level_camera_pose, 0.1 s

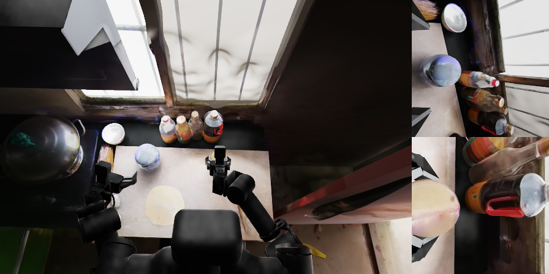R 74 1165 377, 2 72 70, 100 -1 -2, 75. L -319 1026 292, 25 58 78, 96 -3 -28, 107. Camera 1286, 1 92 39, 100 -1 0
R518791344502572570600499498075 L420756323525558578596497472107

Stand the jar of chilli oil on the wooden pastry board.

R516791343502571571600499498055
